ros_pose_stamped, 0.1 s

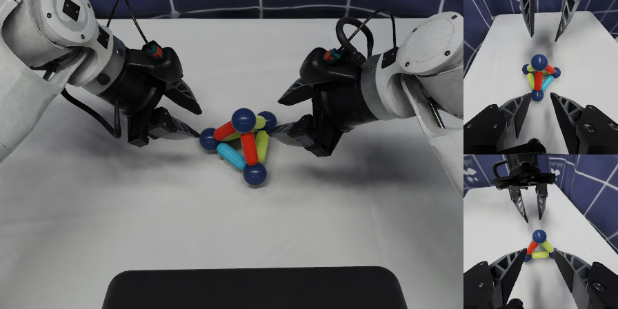R 442 -50 118, 19 68 -71, 96 -27 0, 47. L 457 77 85, -4 -62 -79, -100 6 0, 34. Camera 4 3 854, 46 2 -89, 1 -100 -2
right_pose: {position: {x: 0.4421, y: -0.0505, z: 0.1185}, orientation: {x: -0.738, y: -0.557, z: -0.304, w: 0.230}}
right_gripper: {position: 0.0473}
left_pose: {position: {x: 0.4571, y: 0.0775, z: 0.0847}, orientation: {x: 0.647, y: -0.689, z: 0.223, w: 0.239}}
left_gripper: {position: 0.0342}

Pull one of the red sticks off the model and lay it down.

right_pose: {position: {x: 0.4441, y: -0.0464, z: 0.1172}, orientation: {x: -0.731, y: -0.566, z: -0.301, w: 0.234}}
right_gripper: {position: 0.0467}
left_pose: {position: {x: 0.4593, y: 0.0732, z: 0.0828}, orientation: {x: 0.639, y: -0.697, z: 0.218, w: 0.240}}
left_gripper: {position: 0.0333}
